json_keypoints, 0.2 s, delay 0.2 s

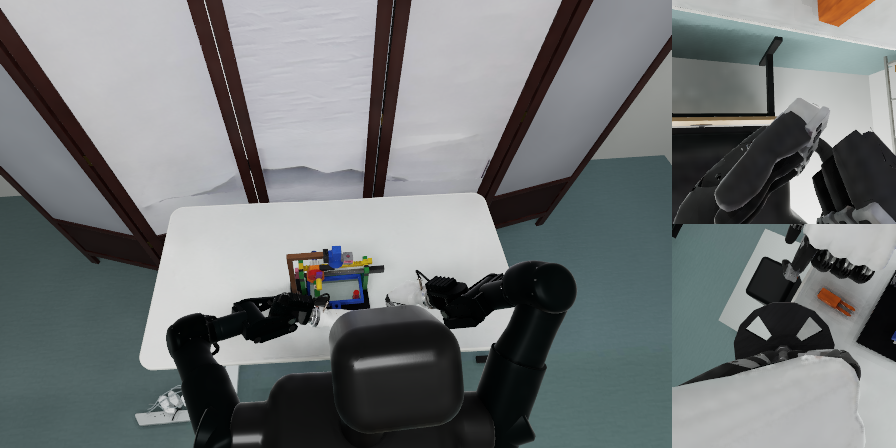R 302 -132 134, -39 23 -89, 83 51 -23, 8, tips -18 145 183, -14 174 188, -25 143 149, -46 148 144, -68 151 138. L 227 -29 78, -78 -35 -51, 38 -92 4, 21, tips 45 120 189, 45 182 194, 49 130 149, 69 134 140, 89 138 129. Camera -104 41 1182, 57 -2 -82, -4 -100 -1
{"right": {"points": [348.0, -159.3, 241.5, 290.1, -138.8, 137.5, 313.1, -124.9, 131.1], "thumb": [-17.8, 145.0, 182.8], "index": [-13.7, 174.1, 188.0], "middle": [-25.0, 142.7, 149.1], "ring": [-46.3, 147.7, 143.6], "little": [-67.7, 150.6, 138.1]}, "left": {"points": [321.0, 12.5, 139.3, 234.8, -48.2, 78.4, 219.1, -10.4, 76.8], "thumb": [44.7, 119.7, 188.8], "index": [45.1, 181.6, 194.3], "middle": [49.4, 130.2, 148.5], "ring": [69.3, 134.3, 140.1], "little": [89.4, 137.9, 129.4]}}

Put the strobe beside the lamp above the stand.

{"right": {"points": [344.9, -117.6, 286.4, 304.4, -98.3, 174.7, 320.2, -86.2, 172.8], "thumb": [-17.8, 144.8, 182.9], "index": [-13.7, 174.2, 188.0]}, "left": {"points": [317.0, 47.7, 113.7, 236.1, -41.8, 94.2, 207.5, -5.2, 101.0], "thumb": [44.7, 120.2, 188.7], "index": [45.2, 180.9, 194.3], "middle": [49.3, 130.2, 148.4]}}
